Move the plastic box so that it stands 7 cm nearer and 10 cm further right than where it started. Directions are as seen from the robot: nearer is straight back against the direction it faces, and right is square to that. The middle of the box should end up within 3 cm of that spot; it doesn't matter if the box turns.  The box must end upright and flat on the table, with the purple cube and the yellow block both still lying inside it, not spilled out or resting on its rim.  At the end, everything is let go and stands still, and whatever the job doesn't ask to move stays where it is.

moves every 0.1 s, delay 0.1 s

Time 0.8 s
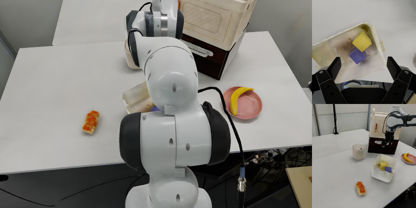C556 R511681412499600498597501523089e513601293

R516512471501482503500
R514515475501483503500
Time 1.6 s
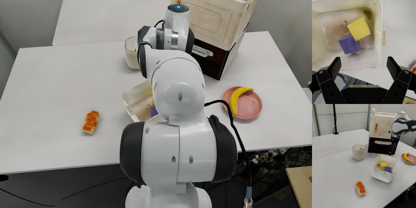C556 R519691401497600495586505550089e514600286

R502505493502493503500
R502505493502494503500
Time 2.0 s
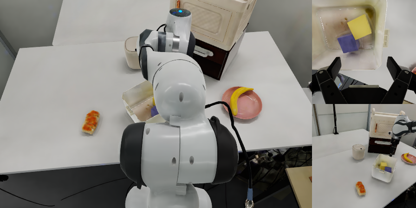C556 R519694400496600495583506555089e515600286

R500502495502496502500
R500499496502497502500
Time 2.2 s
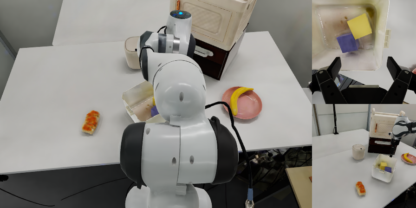C556 R519695400496600495582506557089e515600286

R500496497502498502500
R500495497
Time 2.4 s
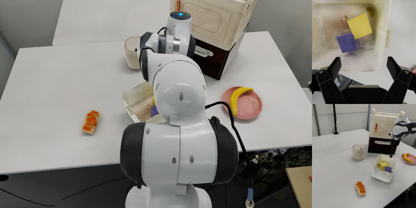C556 R520696399496600494582506557089e515600286

R500495497
R500496497
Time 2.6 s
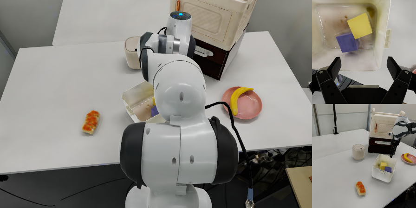C556 R520696399496600495581506558089e515600285

R500496497
R500498498
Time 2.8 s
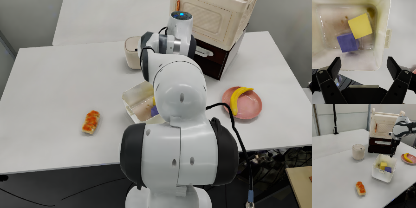C556 R520695399495600495581506558089e515600285

hold
hold
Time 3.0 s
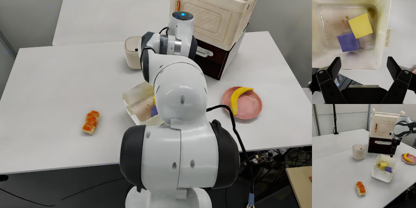C556 R520694399495600496581507558089e515599284

hold
hold
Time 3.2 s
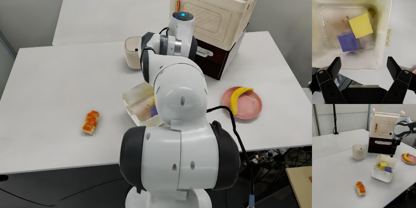C556 R520694399495600496581506559089e515599283

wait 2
R499499497499506500500
R498498494499513500500
R497497489499520500500
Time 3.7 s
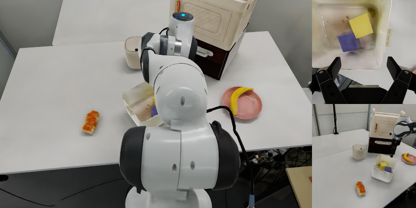C556 R519695398494600496582507557089e515599283

R497496485499525500500
R496495482500527499500
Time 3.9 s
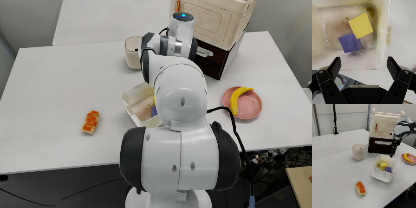C556 R519695398494600496586507550089e515599282

R496494480500528499500
R495495480500529499500
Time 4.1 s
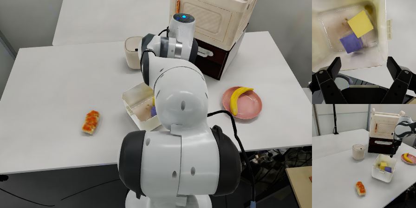C556 R519694395493600497592508539089e515599280

R495495480500529499500
R495496480500529499500
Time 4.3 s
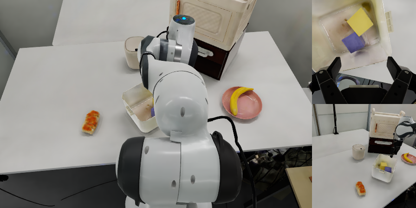C556 R518693393493600497596508526089e514599277

R495496480500529499500
R495497480500529499500
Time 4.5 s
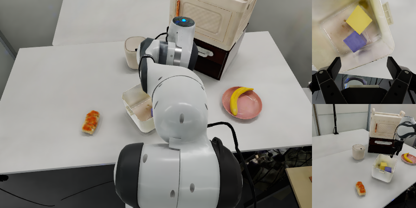C556 R518693390492600498599508513089e514599274

R495497481500530499500
R495498481500530499500
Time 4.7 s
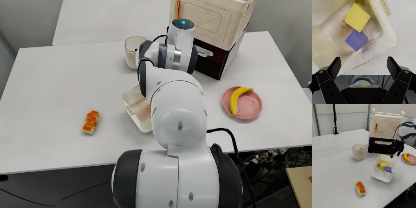C556 R517693388492600499600508500089e513599271

R496498481500530498500
R496499481500529498500
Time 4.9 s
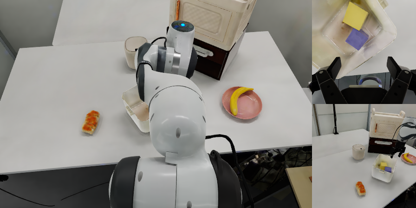C556 R517692385492600500599508486089e512600268

R496499480500529498500
R496500480500529499500
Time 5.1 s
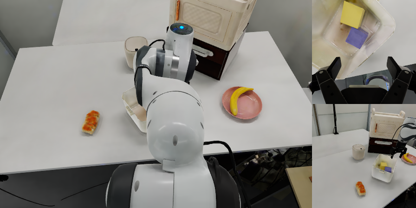C556 R516692383492600501596508473089e511600265

R496500480500529499500
R497501481500530499500
